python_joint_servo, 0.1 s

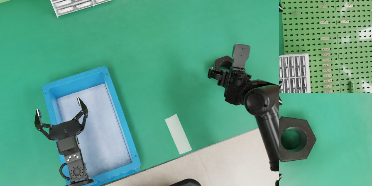R joints -10 -19 -4 -92 -55 55 -49, 532 -396 55, 55 -32 -77, -50 -86 0, 107. L joints 9 2 -5 -110 -4 2 5, 545 195 265, 99 -1 16, 0 -100 -7, 107. Camera 164 82 1089, 36 -13 -92, -34 -94 0
right.servo_j([-0.168, -0.337, -0.074, -1.613, -0.963, 0.961, -0.847])
right.gripper.move(0.107)
left.servo_j([0.164, 0.034, -0.088, -1.925, -0.068, 0.042, 0.085])
left.gripper.move(0.107)

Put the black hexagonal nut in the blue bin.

right.servo_j([-0.221, -0.347, -0.023, -1.475, -0.900, 0.886, -0.762])
